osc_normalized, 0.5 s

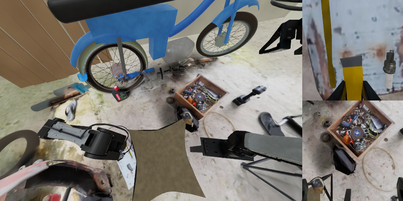R 272 -450 751, 48 -1 -88, -3 -100 0, 98. L -45 207 130, -14 -10 -99, -60 80 1, 19. Camera -43 -76 937, 49 9 -87, 10 -99 -5

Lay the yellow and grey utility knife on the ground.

[0.000, 0.000, 0.000, 0.000, 0.000, 0.000, -1.00, 0.298, 0.177, 0.009, 0.008, 0.018, 0.073, 0.70]
